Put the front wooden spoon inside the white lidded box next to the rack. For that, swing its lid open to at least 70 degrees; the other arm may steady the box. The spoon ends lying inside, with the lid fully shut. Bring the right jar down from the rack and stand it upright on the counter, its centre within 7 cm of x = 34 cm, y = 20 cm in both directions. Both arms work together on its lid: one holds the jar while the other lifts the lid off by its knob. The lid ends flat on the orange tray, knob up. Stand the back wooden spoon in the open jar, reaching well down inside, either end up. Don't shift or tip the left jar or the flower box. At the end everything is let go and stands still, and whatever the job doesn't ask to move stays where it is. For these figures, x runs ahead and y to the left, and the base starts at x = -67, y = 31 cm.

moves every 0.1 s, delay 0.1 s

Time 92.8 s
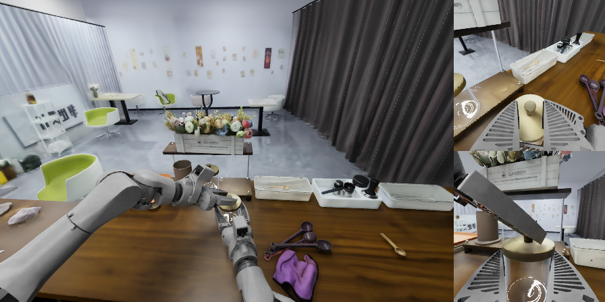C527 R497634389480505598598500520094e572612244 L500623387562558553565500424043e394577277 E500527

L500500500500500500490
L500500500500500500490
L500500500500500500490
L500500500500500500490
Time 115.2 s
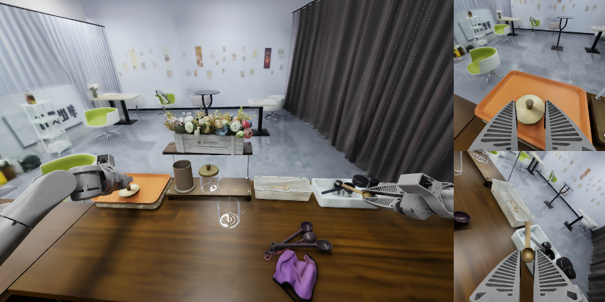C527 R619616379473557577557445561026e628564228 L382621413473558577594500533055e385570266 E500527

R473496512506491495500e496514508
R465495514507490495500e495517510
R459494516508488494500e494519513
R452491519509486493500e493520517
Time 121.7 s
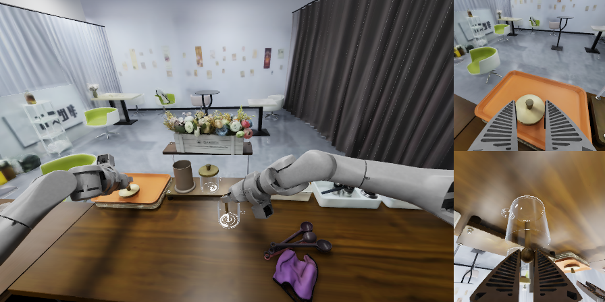C527 R494626390453568556424500435026e603567300 L382621413473558577594500533055e385570266 E500527

R501507500
R500506499
R500506499
R500506499
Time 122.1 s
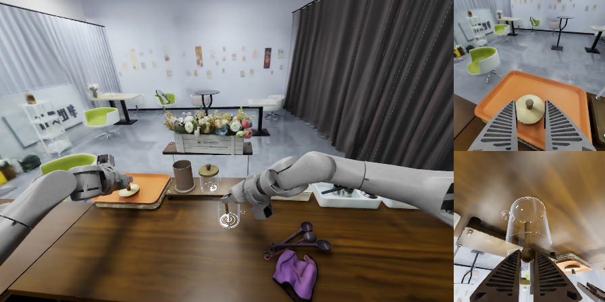C527 R494627390453568556424500435026e603567299 L382621413473558577594500533055e385570266 E500527

R500506499
R500506499
R500506499
R500506499
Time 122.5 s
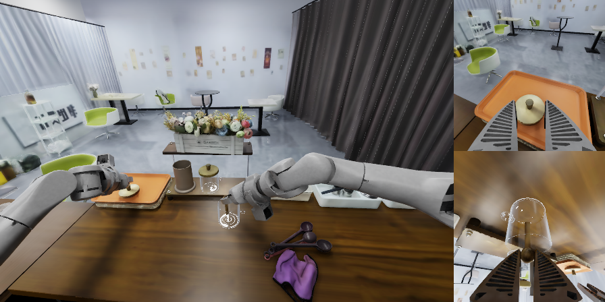C527 R494628390453568556424500435026e603568299 L382621413473558577594500533055e385570266 E500527

R500506499
R501506499
R501506499
R501505499
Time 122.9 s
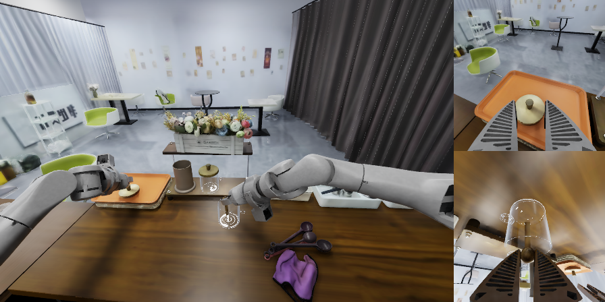C527 R494629390453568556424500435026e603568299 L382621413473558577594500533055e385570266 E500527

R501504499
R501504499
R501504499
R500502500
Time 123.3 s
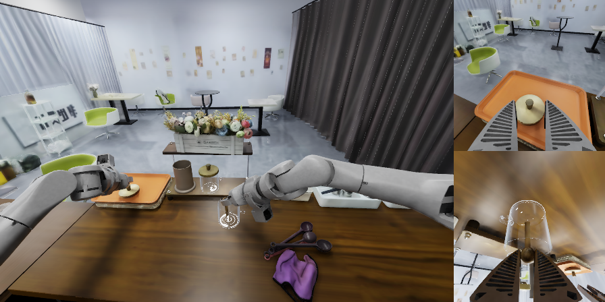C527 R494630390453568556424500435026e603568299 L382621413473558577594500533055e385570266 E500527

hold
hold
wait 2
R500501500499500500514
R500501500499500500507
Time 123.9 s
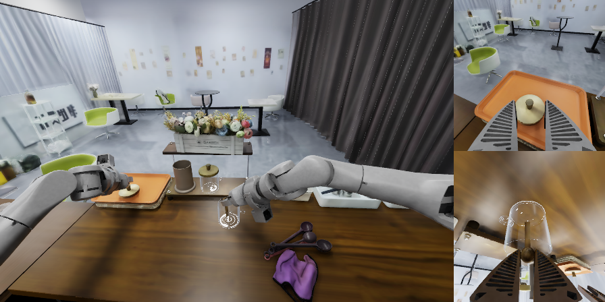C527 R494630390453569556424500436029e603568299 L382621413473558577594500533055e385570266 E500527

R500500499
hold
hold
hold
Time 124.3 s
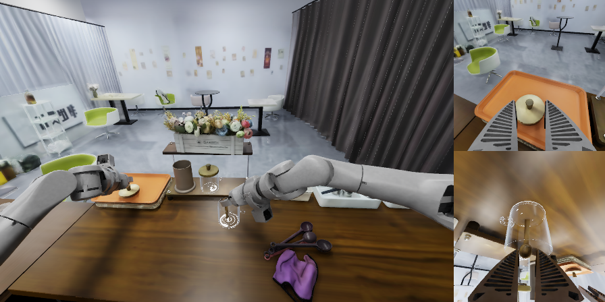C527 R494630390453569555424500435033e603567299 L382621413473558577594500533055e385570266 E500527

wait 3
R502488499
R503477498
R510466493
R516464486
R517469486
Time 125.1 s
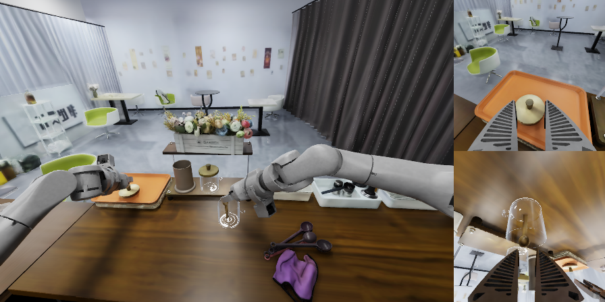C527 R496619385452569554424499435033e606564299 L382621413473558577594500533055e385570266 E500527

R515474489
R509486495
R505495500
R502499502
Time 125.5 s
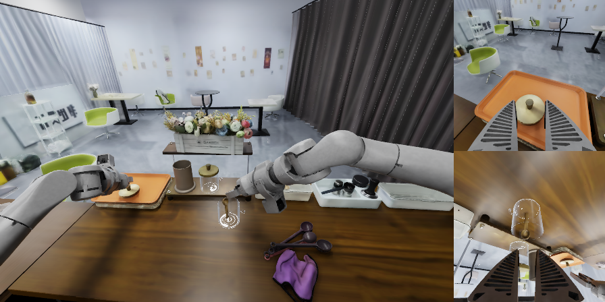C527 R500613382453569555424499435033e610560297 L382621413473558577594500533055e385570266 E500527

R501499502
R501499502
R501499502
hold
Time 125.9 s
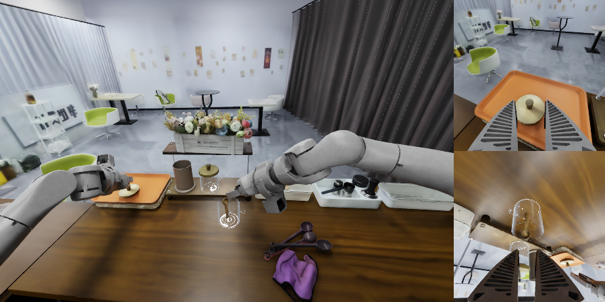C527 R500613382453569555424499435033e610560297 L382621413473558577594500533055e385570266 E500527

hold
hold
hold
hold
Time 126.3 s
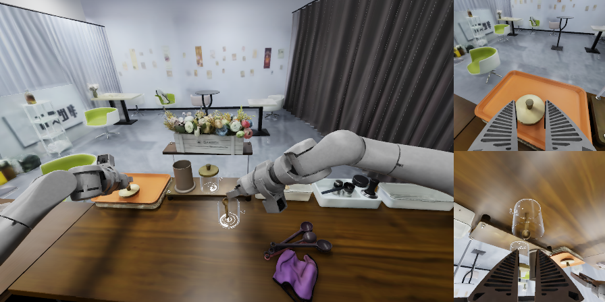C527 R500613382453569555424499435033e610560297 L382621413473558577594500533055e385570266 E500527

hold
hold
hold
hold
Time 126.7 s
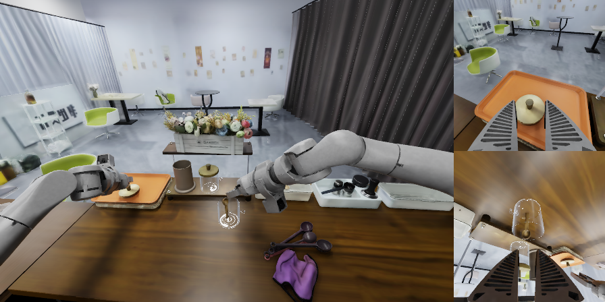C527 R500613382453569555424499435033e610560297 L382621413473558577594500533055e385570266 E500527

done
